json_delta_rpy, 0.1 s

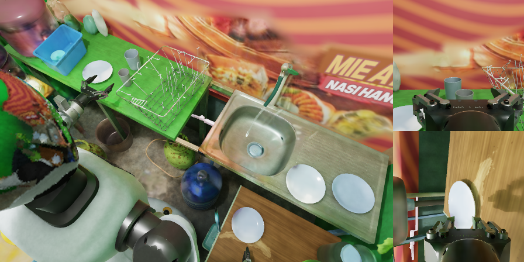R 135 -478 80, 84 22 -50, -48 -12 -87, 35. L 429 444 433, 100 0 -5, 0 -100 0, 102. Camera 28 -276 1224, 41 24 -88, 49 -87 0

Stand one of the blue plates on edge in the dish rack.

{"right": {"position": {"x": 2.2, "y": 0.6, "z": -5.2}, "rotation": {"roll": 0.0, "pitch": 0.2, "yaw": -0.2}, "grip": 0.19}}
